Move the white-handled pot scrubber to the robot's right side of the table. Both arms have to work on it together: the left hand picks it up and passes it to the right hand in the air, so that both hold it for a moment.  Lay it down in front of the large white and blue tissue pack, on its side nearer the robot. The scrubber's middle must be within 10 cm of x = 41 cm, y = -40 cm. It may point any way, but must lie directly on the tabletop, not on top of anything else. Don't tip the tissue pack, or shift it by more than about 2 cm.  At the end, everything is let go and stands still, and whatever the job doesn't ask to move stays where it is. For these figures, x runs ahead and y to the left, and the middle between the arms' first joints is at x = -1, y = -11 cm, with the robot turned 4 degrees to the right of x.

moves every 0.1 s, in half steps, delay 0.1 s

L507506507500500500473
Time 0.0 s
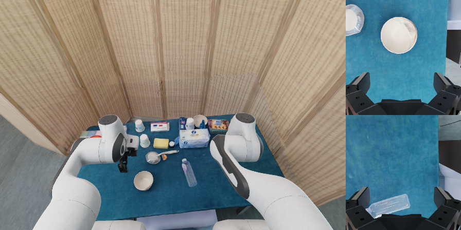C548 R564704351498600497498497400085e564615236 L437703349501600496504495400085e440615235

L513512515500498498473
L530528530500496498474
L546546546500494496488
L573570568500490494500
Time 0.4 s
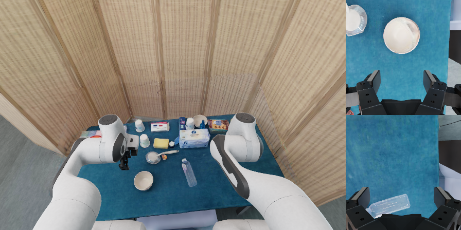C548 R564704351498600497498497400085e564615236 L438704352501600498505498400058e440614238

L590588583499488492500
L601602594497486490500
L604606601497484490500
L604604607497484490500
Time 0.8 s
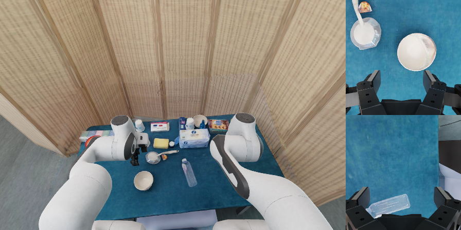C548 R564704351498600497498497400085e564615236 L450716364505600502510501401058e440610252

L606602609497484488500
L606600611497484488500
L606600611497484488500
L598596602497484490500
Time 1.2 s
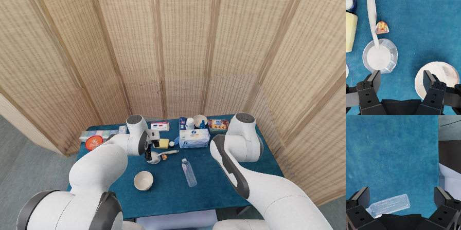C548 R564704351498600497498497400085e564615236 L464729379509599504517502402058e442608275

L593590596497486490500
L580578581499488490500
L571564570499488492500
L552546550498490494500
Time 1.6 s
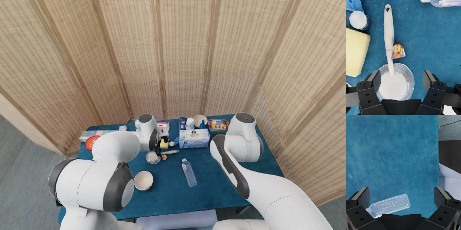C548 R564704351498600497498497400085e564615236 L475740391513599505522502403058e445611293

L539532535498492494500
L530522524498494496500
L525518518498494496500
L521514512498496496500
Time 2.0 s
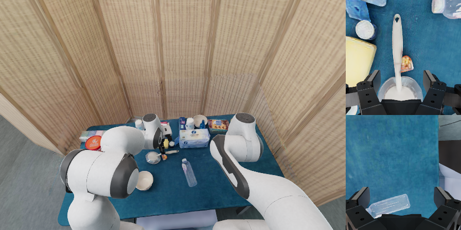C548 R564704351498600497498497400085e564615236 L478744395514599505525501403058e446614300

L519512508
L518512505
L516512503
L516512503
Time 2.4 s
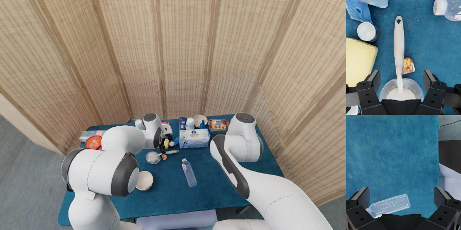C548 R564704351498600497498497400085e564615236 L479744396514599505525501403058e446614301

L516512503
L516512503
L516512503
L514510503
L510508503
L504504502
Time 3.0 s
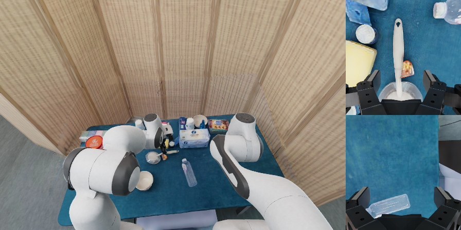C548 R564704351498600497498497400085e564615236 L481745396515599504525500403058e447615302

hold
hold
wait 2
L511516507500498500490
L523534512500498500490
